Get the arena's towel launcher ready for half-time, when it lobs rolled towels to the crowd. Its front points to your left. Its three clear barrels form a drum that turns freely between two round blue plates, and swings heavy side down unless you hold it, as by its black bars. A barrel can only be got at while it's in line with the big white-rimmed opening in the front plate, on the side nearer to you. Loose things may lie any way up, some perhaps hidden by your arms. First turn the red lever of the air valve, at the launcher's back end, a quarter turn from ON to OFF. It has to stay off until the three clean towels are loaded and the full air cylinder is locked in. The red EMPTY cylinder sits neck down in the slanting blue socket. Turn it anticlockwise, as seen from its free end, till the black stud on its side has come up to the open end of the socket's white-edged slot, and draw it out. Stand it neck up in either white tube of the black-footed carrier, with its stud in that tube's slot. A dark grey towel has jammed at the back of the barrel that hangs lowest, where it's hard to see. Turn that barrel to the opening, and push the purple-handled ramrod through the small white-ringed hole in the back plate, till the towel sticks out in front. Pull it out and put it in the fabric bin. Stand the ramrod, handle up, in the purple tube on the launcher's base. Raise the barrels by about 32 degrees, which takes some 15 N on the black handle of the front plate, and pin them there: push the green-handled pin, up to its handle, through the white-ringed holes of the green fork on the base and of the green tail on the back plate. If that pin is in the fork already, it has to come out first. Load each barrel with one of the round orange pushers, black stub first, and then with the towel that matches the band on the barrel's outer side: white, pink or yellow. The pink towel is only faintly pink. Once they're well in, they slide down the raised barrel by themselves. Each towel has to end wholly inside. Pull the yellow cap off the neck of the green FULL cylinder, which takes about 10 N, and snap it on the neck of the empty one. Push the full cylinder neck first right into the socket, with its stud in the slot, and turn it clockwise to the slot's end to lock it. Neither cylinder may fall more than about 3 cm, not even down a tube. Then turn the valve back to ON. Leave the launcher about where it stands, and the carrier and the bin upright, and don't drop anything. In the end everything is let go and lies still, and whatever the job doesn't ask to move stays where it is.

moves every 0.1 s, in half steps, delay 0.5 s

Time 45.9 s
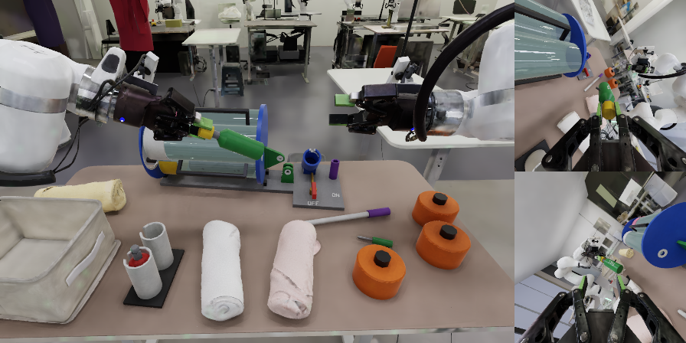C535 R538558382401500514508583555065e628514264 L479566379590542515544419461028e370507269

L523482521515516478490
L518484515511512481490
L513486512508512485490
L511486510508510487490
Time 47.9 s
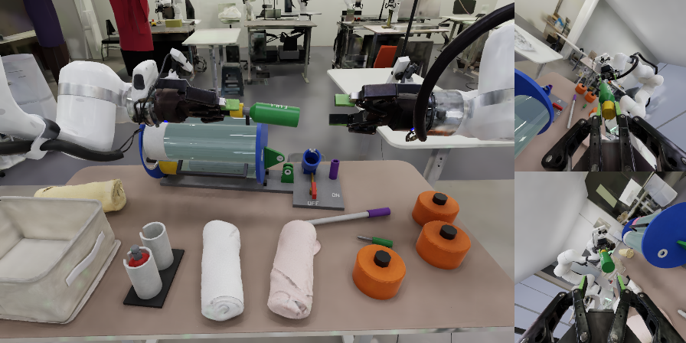C535 R538558382401500514508583555065e628514264 L494558388599501486491429430028e398509293

R494502503502498500500
R485504504
R469510508501498506500
R456514512503500510500
R446518513504498513500
R448514513503498510500
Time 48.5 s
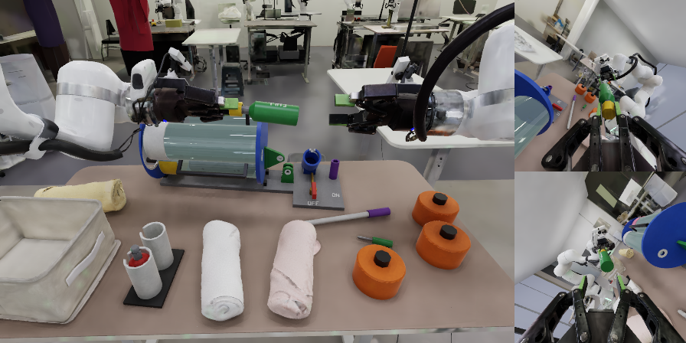C535 R538558382401500514508583555065e627514264 L493558388599500486491430430028e397509293

R470506512503500506500
R477502509501502504500
R477498507
R471504506501500504500
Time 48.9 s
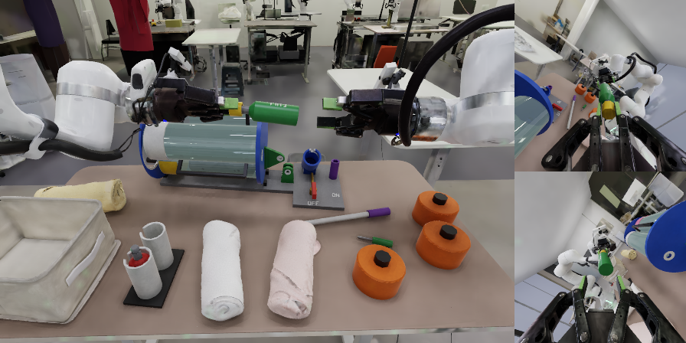C535 R531560383401496512503583556065e625513269 L493558388599500486490430430028e397509293

R483504508
R489498507
R489496505
R483496504
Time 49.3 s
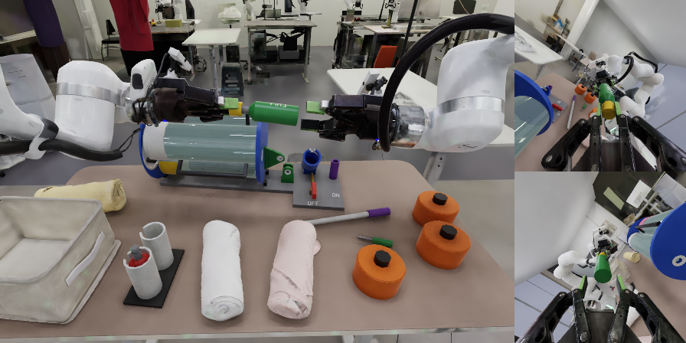C535 R524562384401491512500582557065e620512275 L493558388599500486490430430028e397509293

R483500506
R487498504
R489500505
R489498505
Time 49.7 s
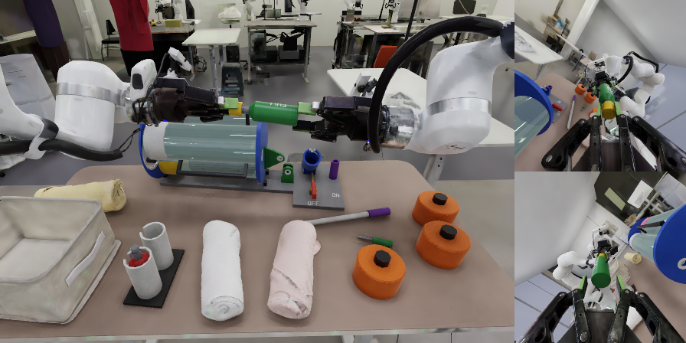C535 R520562385401490512499582557065e617511277 L493558388599500486490430430028e397509293

R491498505500500500460
R496500503500500500460
R499500504500502500460
R500500502502502500460
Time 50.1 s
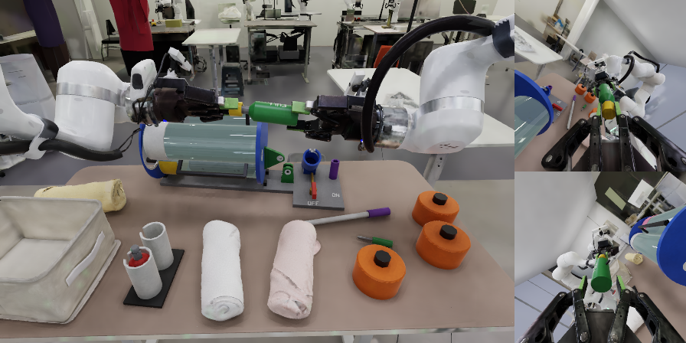C535 R517562385401490511498582557065e615511278 L493558388599500486490430430028e397509293

R500500502502500500460
R500500502500500500460
R500500502500500502460
hold
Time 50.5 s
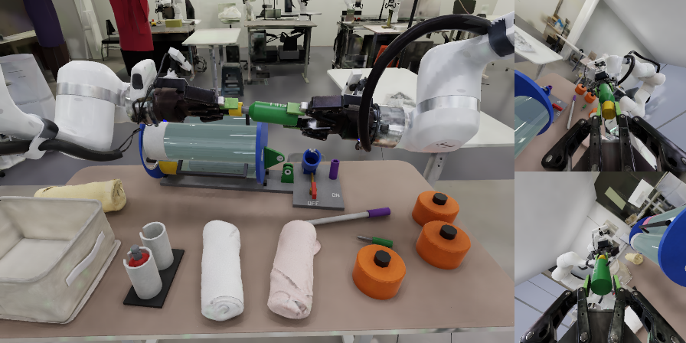C535 R516561386401490511498582557047e614510279 L493558388599500486491430430028e397509293

hold
hold
hold
hold
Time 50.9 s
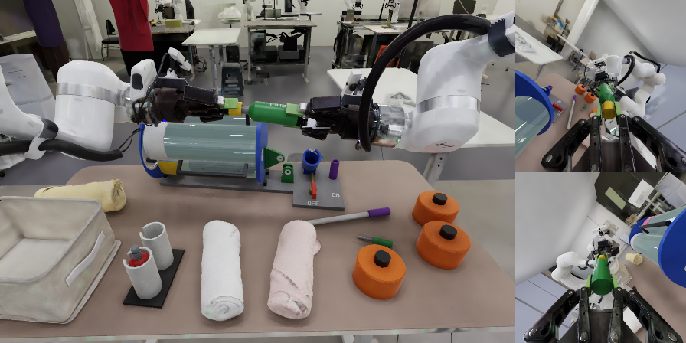C535 R516562386401490511498582558043e614510279 L493558388599500486491430430028e397509293

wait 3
L498500500
L494500501
L484500502
L475498503
L459498505
R508500501 L451496507
R514502502 L454496510
R520502503 L454496512
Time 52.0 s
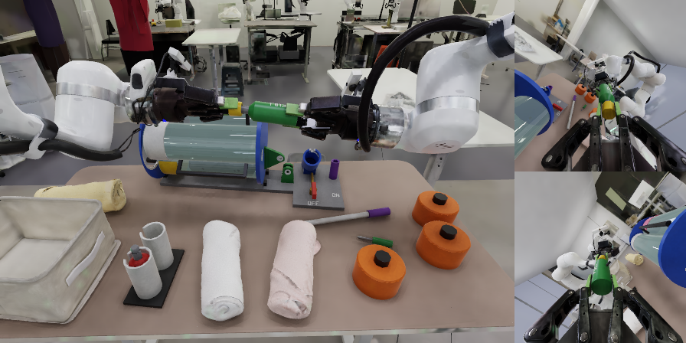C535 R516561386401490511498582558043e614510279 L493558389599500486490430430028e397508292

R501500490 L478502501
R492500497 L483506506
L479504505
L481502504
